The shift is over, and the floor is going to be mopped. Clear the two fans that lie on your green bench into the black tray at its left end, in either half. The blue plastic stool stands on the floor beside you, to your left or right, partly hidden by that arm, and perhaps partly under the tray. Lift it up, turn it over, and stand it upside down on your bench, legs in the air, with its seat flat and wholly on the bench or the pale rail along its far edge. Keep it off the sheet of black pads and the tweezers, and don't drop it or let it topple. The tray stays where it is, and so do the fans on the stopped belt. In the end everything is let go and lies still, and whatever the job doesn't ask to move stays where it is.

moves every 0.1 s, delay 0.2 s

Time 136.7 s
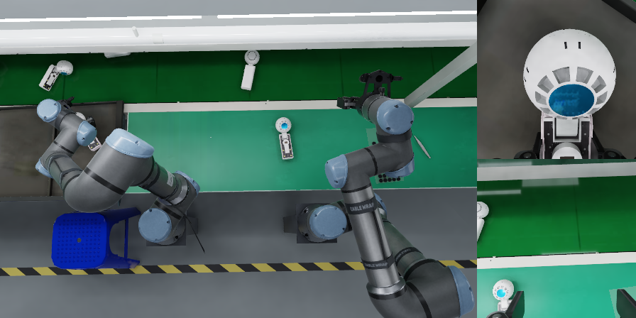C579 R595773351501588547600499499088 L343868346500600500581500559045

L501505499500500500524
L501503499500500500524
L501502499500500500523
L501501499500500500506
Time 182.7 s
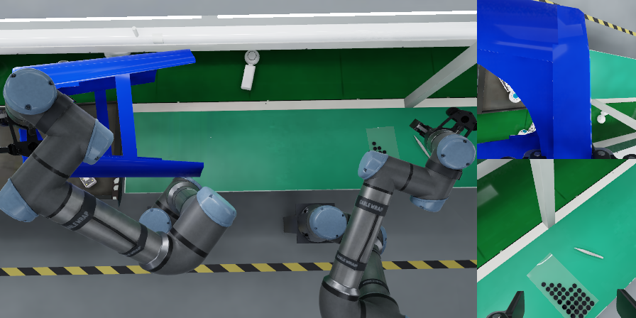C579 R651773322530588537579499438088 L382714315454588511412456482031

L595557502502510477490
L639579488501513466490
L610561487500510473490
L633572472497511467490
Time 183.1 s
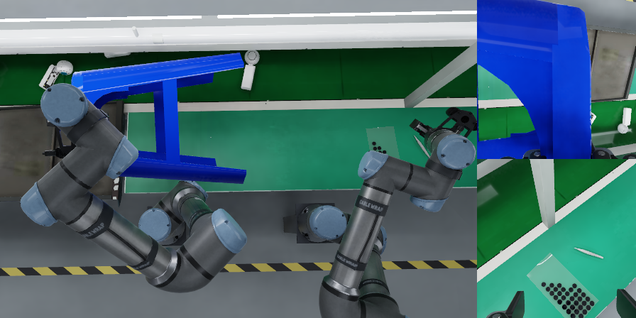C579 R651773322530588537579499438088 L406730317474595518403476490032

L600553475497508475490
L605554466495508474490
L587544467495506478490
L564532474496505483490
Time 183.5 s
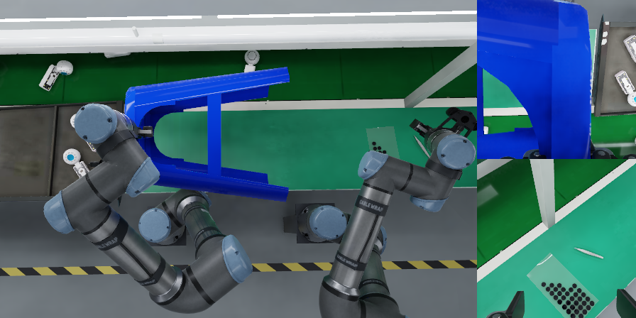C579 R651773322530588537579499438088 L435745312499598518400500499032

L541520482497503489490
L522511490498502494490
L511505495499501497490
L506502498
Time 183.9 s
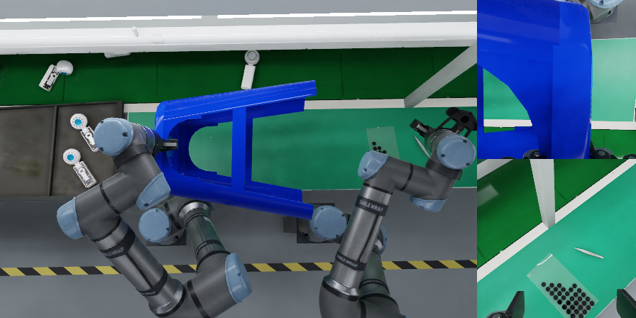C579 R651773322530588537579499438088 L449752307512598515401512502032

L503501499
L502500500
hold
hold
